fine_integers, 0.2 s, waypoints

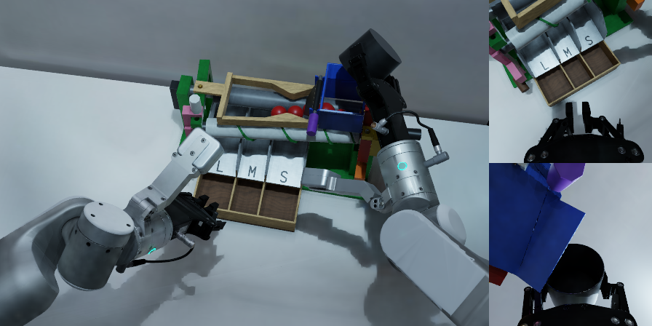R 717 -95 259, 95 32 4, -24 61 76, 60. L 534 108 127, 61 -34 -72, -49 -87 0, 11. Camera 103 -15 1043, 48 8 -87, 15 -99 0
71704,-9481,25869,4265,15443,9335,6035,53438,10779,12724,26563,-7001,10826,1149

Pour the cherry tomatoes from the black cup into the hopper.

71512,-9116,25837,3575,15224,8892,1905,53429,10771,12710,26568,-7001,10825,1145
